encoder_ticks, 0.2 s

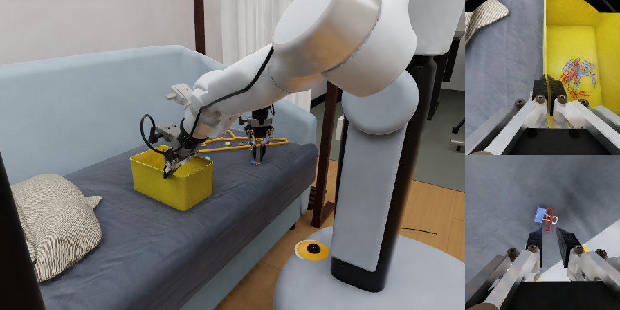R joints -17 67 -58 80 145 19 68, 372 -46 22, 1 0 -100, -70 -71 -1, 19. L joints 68 -44 -2 -99 -60 27 -27, 430 307 88, 59 -1 -81, -2 -100 0, 3. Camera -156 846 484, 53 -75 -40, -82 -58 0
1858,2805,1390,2953,3700,2262,2816,19,2826,1548,2026,917,1366,2358,1746,3

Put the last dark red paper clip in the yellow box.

1852,2813,1387,2936,3697,2254,2806,18,2826,1548,2026,917,1366,2358,1746,0
